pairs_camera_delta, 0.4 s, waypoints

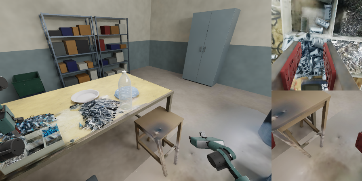R 416 321 793, 1 16 99, 100 1 -2, 86. L -621 226 619, 9 85 51, 70 32 -64, 22. Base. Head 0 26. Camera 582, -1 -89 -45

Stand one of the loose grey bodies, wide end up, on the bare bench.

R: position x=+0 y=+0 z=+0 | L: position x=+0 y=+0 z=+0 | base forward=+19 left=+5 turn_left=-1.6
